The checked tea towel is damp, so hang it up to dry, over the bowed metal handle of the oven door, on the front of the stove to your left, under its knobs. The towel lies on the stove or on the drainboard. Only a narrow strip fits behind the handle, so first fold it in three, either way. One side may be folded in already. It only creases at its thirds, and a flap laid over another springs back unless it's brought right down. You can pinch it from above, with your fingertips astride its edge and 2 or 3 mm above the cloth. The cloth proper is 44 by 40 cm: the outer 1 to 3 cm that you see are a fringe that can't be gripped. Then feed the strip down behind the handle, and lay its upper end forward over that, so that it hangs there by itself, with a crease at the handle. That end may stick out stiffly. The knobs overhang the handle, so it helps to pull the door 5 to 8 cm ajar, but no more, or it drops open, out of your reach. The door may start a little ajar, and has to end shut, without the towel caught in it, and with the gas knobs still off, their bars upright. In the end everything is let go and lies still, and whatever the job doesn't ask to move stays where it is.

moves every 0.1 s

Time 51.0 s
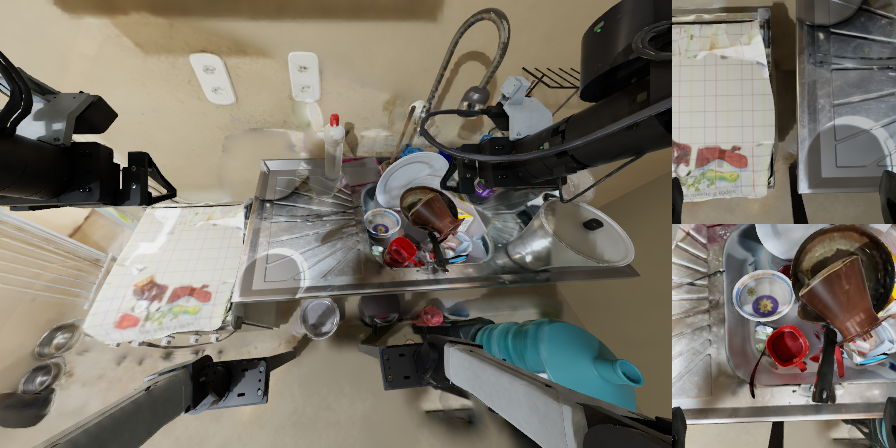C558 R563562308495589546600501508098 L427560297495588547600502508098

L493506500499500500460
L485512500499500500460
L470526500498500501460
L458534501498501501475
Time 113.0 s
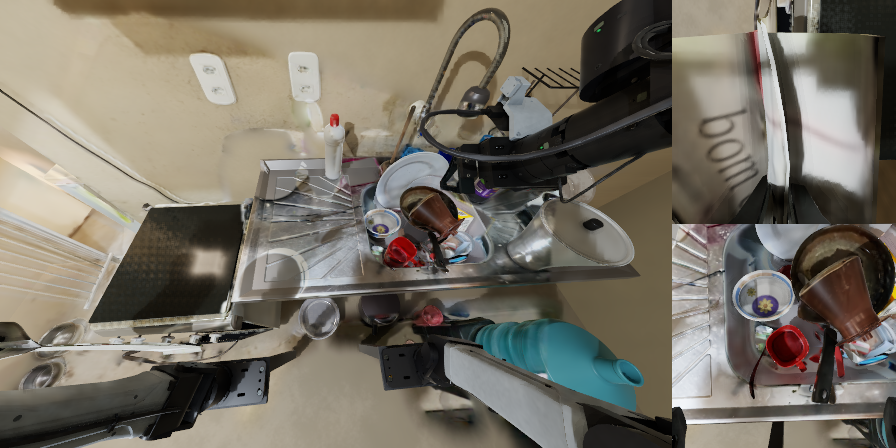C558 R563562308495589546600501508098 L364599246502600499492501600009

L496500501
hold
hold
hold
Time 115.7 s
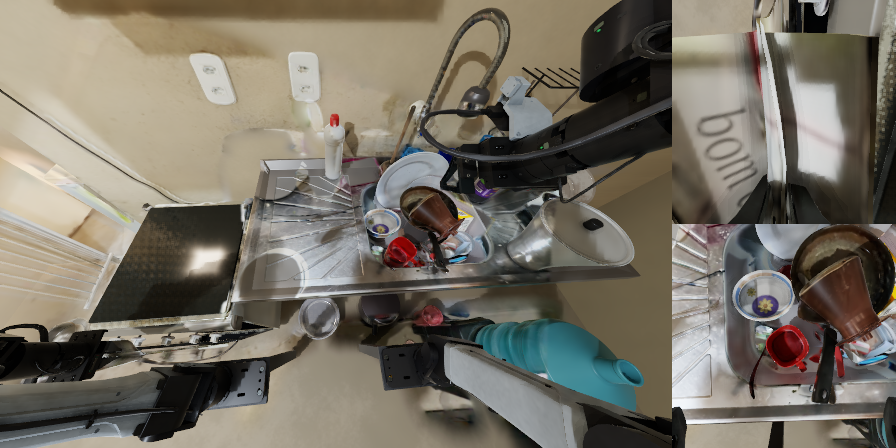C558 R563562308495589546600501508098 L365656239502600499491501600009

L501536495508502502492
L502541494509502501492
L504546494510502500492
L505546496511502501492
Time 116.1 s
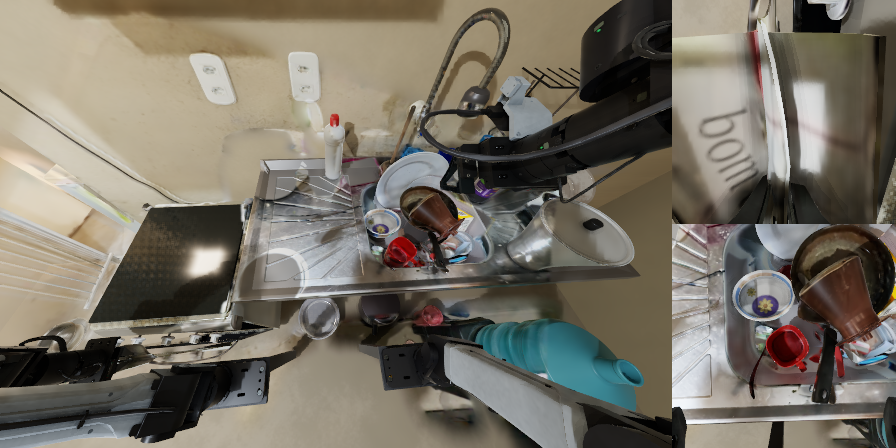C558 R563562308495589546600501508098 L364668237501600504490496599009

L503543497511503502492
L504541491511503502492
L503539485511503502492
L503529487510503502492
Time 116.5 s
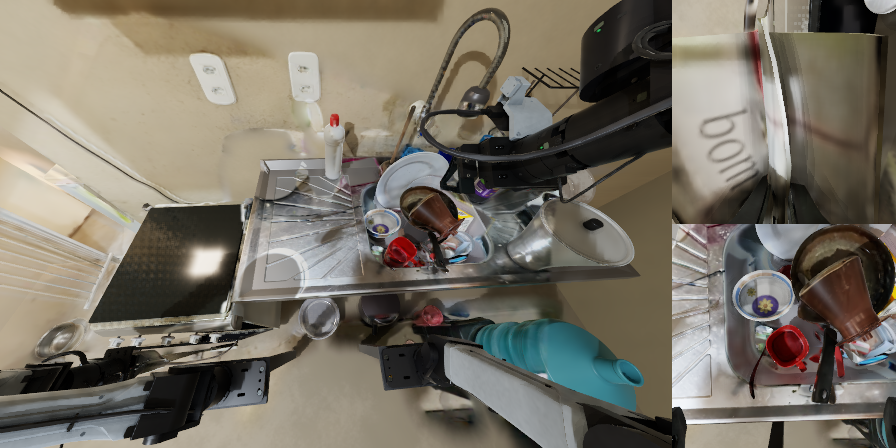C558 R563562308495589546600501508098 L366682232502599512489488599009

L502522480509503502492
L499516474509504503492
L497512477508504504492
L501514472508504503492
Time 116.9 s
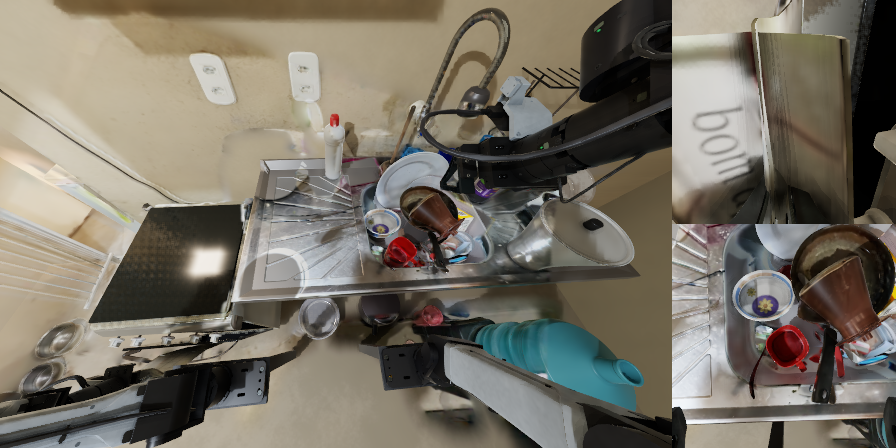C558 R563562308495589546600501508098 L366687224500599517488483598009

L504516472508505502492
L504514477508505502492
L506517474508504501492
L507519474509504501492
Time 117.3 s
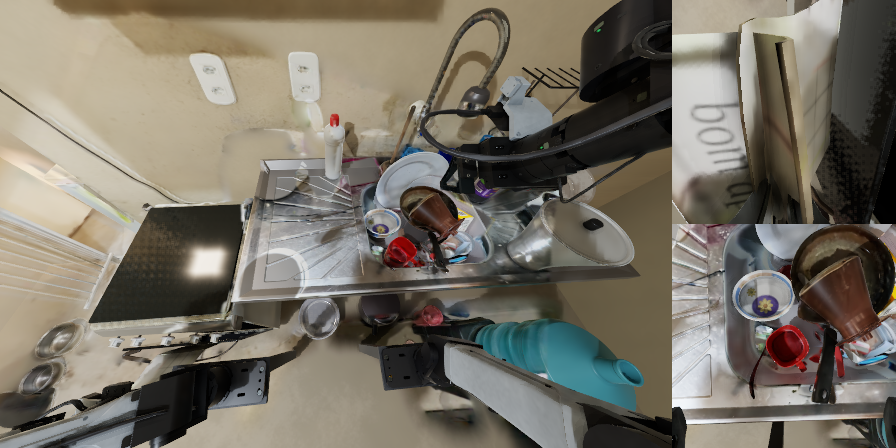C558 R563562308495589546600501508098 L365692214498598521490479597009

L506518480508504500492
L510521479509503499492
L512524480510503499492
L512521485509503498492
